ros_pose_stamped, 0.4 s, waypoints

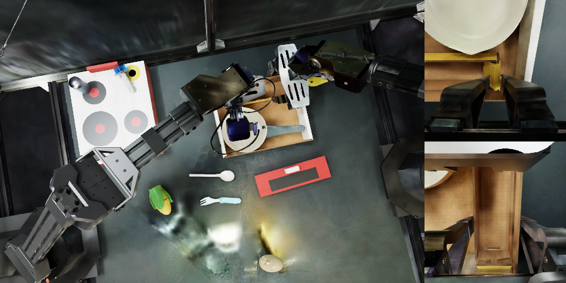R 294 -141 22, 1 19 -98, 100 2 1, 50. L 293 -17 39, 7 0 -100, -1 100 0, 13. Camera 131 54 767, 7 -2 -100, -19 -98 0
right_pose: {position: {x: 0.2936, y: -0.1414, z: 0.0221}, orientation: {x: -0.695, y: -0.712, z: -0.073, w: 0.065}}
right_gripper: {position: 0.0499}
left_pose: {position: {x: 0.2931, y: -0.0171, z: 0.0392}, orientation: {x: -0.004, y: 0.999, z: -0.001, w: 0.037}}
left_gripper: {position: 0.0132}

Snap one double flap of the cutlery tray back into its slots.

right_pose: {position: {x: 0.2958, y: -0.1474, z: 0.0119}, orientation: {x: -0.699, y: -0.710, z: -0.063, w: 0.062}}
right_gripper: {position: 0.0449}
left_pose: {position: {x: 0.2915, y: -0.0101, z: 0.0389}, orientation: {x: -0.002, y: 0.999, z: 0.001, w: 0.036}}
left_gripper: {position: 0.0257}
